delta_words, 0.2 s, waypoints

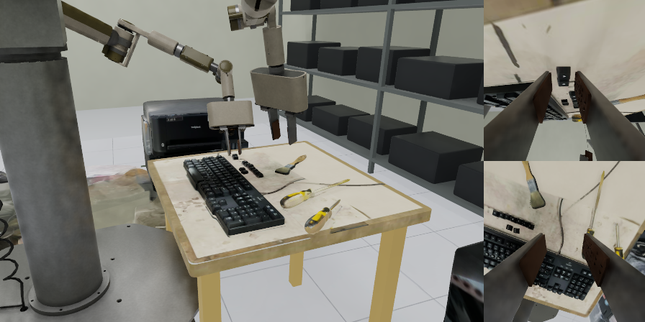R 106 268 897, 15 98 15, 69 1 -73, 46. L -26 397 1158, 10 85 -51, 98 0 20, 28. Camera 421, 0 35 94, 100 0 0

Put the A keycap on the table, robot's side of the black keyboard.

R right 0 close 1 L down 2 near 1 tipaway 0 close 5
